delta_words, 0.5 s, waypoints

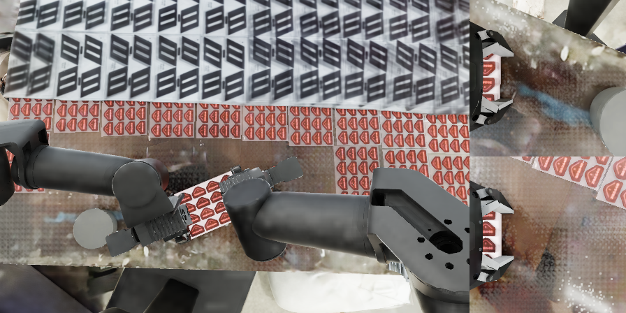R 32 755 22, 2 100 1, 38 0 -92, 80. L -137 755 -52, -2 100 -1, -38 1 92, 81. Camera 756, 1 99 14, 100 -1 0

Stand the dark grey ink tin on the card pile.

R right 9 up 3 away 3 tipaway 0 open 1 L left 10 up 3 near 4 tipaway 0 open 1
